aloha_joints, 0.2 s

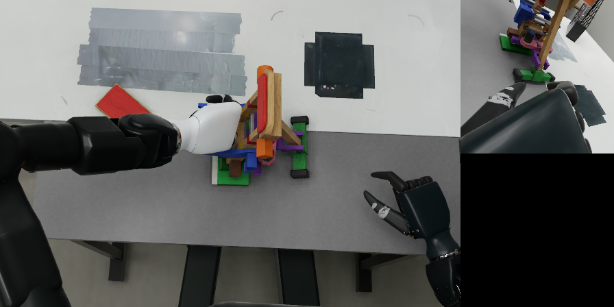R joints -52 -70 109 -29 13 12 -72, 358 -219 125, 48 80 -35, 83 -29 48, 27, tips -11 71 197, -5 116 195, -15 81 136, -37 91 130, -58 103 126. L joints -99 43 -116 -12 45 2 -1, 454 68 130, 27 5 -96, 3 -100 -4, 39, tips 17 52 190, 26 143 188, 33 95 136, 54 101 128, 77 112 122. Camera 129 26 1140, 26 1 -96, 3 -100 0
[-1.734, 0.747, -2.031, -0.206, 0.786, 0.028, -0.014, 0.40, 0.017, 0.052, 0.190, 0.026, 0.143, 0.188, 0.033, 0.095, 0.136, 0.054, 0.101, 0.128, 0.077, 0.112, 0.122, -0.900, -1.227, 1.903, -0.506, 0.224, 0.217, -1.255, 0.29, -0.011, 0.071, 0.197, -0.005, 0.116, 0.195, -0.015, 0.081, 0.136, -0.037, 0.091, 0.130, -0.058, 0.103, 0.126]

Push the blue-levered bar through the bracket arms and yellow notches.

[-1.722, 0.754, -2.027, -0.212, 0.792, 0.041, -0.010, 0.00, 0.016, 0.052, 0.190, 0.026, 0.143, 0.188, 0.033, 0.095, 0.136, 0.054, 0.101, 0.128, 0.077, 0.112, 0.122, -0.900, -1.227, 1.903, -0.506, 0.224, 0.217, -1.255, 0.36, -0.011, 0.072, 0.196, -0.005, 0.115, 0.195, -0.015, 0.081, 0.136, -0.037, 0.091, 0.130, -0.058, 0.103, 0.126]
